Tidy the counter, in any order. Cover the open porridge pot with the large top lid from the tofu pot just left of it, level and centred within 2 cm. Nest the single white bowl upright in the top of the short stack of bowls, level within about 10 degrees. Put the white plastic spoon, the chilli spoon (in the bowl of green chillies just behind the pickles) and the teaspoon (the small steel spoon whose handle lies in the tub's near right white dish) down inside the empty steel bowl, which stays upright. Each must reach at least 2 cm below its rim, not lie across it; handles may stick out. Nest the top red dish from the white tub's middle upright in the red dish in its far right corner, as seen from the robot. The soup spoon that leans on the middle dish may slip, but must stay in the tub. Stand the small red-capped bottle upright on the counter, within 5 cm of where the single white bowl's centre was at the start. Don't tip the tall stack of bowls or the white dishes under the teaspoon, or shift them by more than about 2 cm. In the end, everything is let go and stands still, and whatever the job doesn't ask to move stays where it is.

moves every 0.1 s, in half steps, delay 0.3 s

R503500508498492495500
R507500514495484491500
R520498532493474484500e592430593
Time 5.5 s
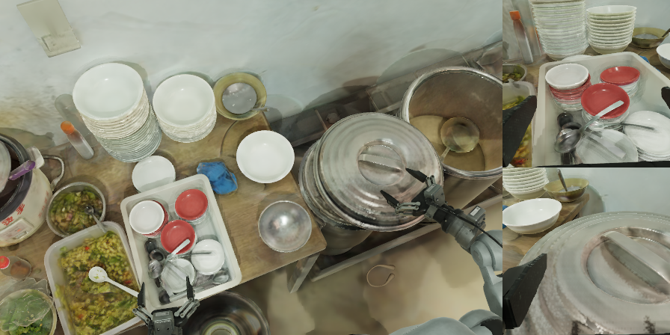C567 R597785365438530572576502565101e673789229 L451778300487526596599498514101e505792154

R525502540489464478500e609396621
R534508550487458473500
R539506554485454473500
R538502556488460476500e548362644
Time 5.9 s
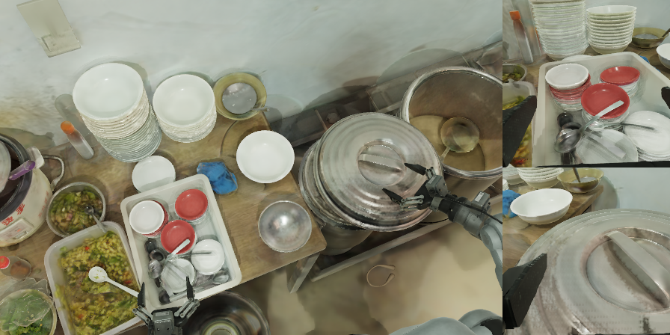C567 R597785368429538560565500576101e683780242 L451778300487526596599498514101e505792154

R535502553489466478500e525368626
R527512534490476483500
R521506528493484486500
R513504511496492494500
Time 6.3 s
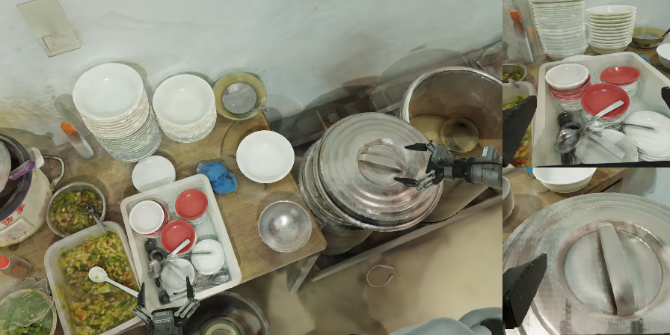C567 R602785377422555531536498593101e697756270 L451778300487526596599498514101e505792154

R506500507
hold
hold
hold
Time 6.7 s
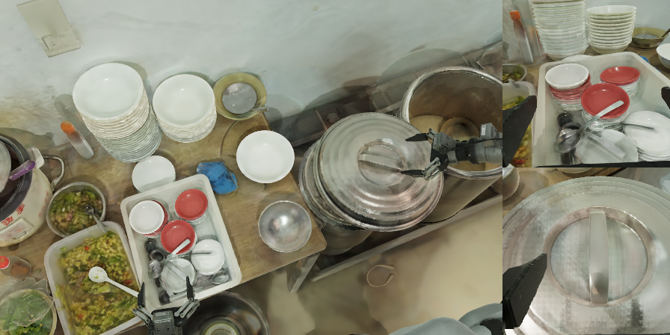C567 R605786381424562521526499597101e697743282 L451778300487526596599498514101e505792154

R493504502500500500493
R488508502500502500493
R478516502500502500482
R469522503500500500486
R461528502500500500474
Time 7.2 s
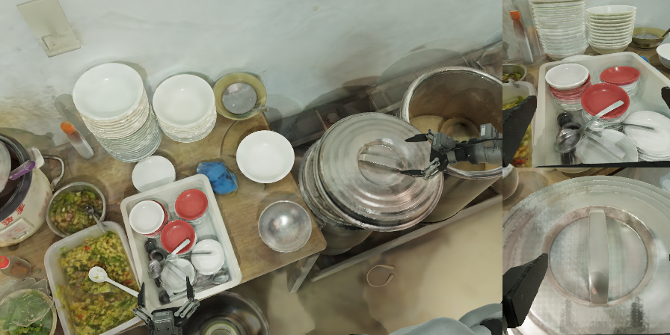C567 R605786381424562521527500596098e697743282 L451778300487526596599498514101e505792154

R458532503498502499481
R459540501499500497474
R462546502499500497483
R474544500498500499484
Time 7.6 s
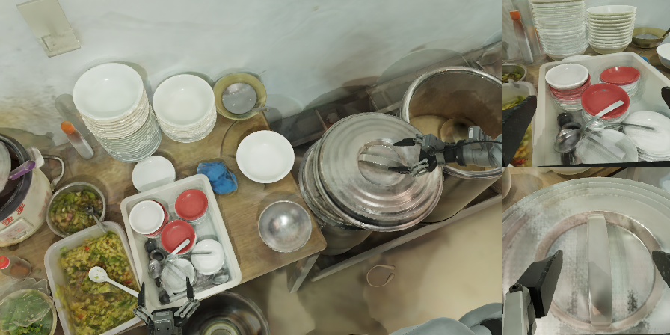C567 R598790383424561523528499596073e697740285 L451778300487526596599498514101e505792154

R484538498498500499491
R494522500499500497460
R498510499499500497460
R500502500500500500464
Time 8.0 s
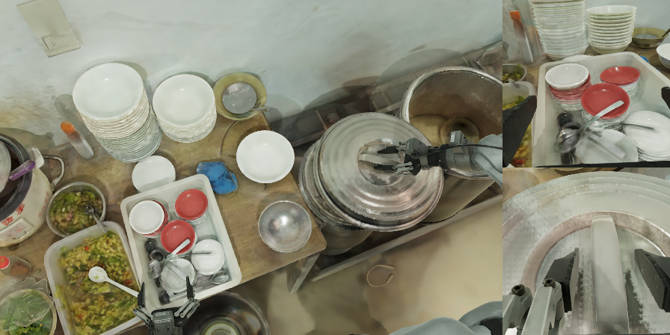C567 R592797383424561523529500596051e696734290 L451778300487526596599498514101e505792154

R502502501500500500476
R502502501500500500476
R502502501500500500476
R502484501
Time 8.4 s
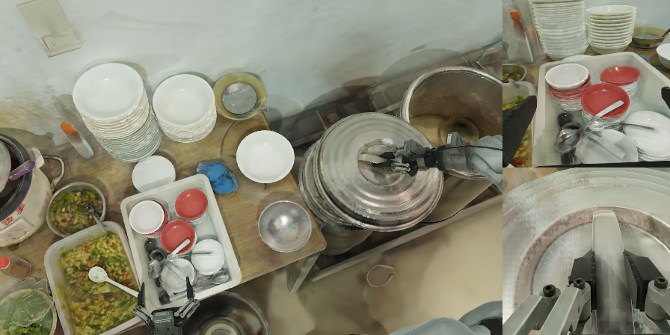C567 R591800383425561523529500596024e695732292 L451778300487526596599498514101e505792154

R502466501
R497450503
R490438504
R490454504
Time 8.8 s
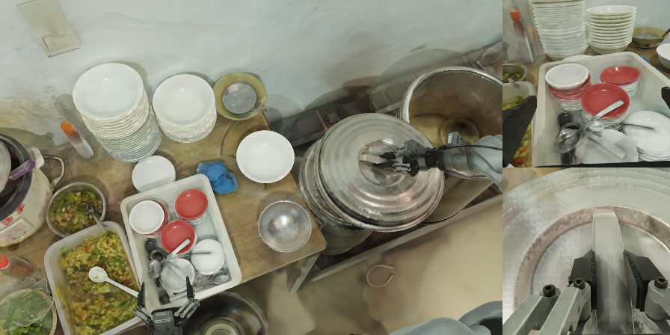C567 R592799383425563522529501596024e695733291 L451778300487526596599498514101e505792154

R492474503
R495486502
R495484502
R495484502
